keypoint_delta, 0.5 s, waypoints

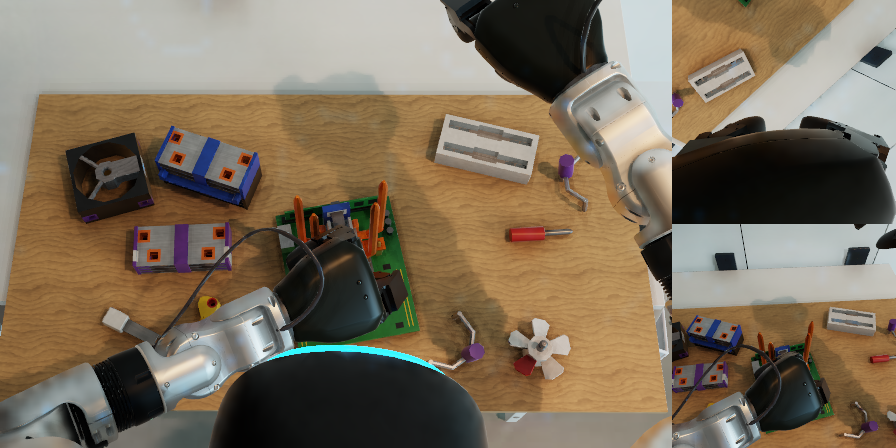R 124 608 414, -22 89 41, -74 -42 53, 27, tips -30 66 135, -29 100 127, -56 40 57. L 9 801 268, 11 86 50, 98 -18 10, 12, tips -1 74 129, 3 92 132, 43 42 57. Camera 859, -1 92 38, 100 1 0

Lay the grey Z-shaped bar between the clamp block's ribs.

R500500501504502496495497502t500501500i500499500 L499495501507499502490502499t500500500i500500500
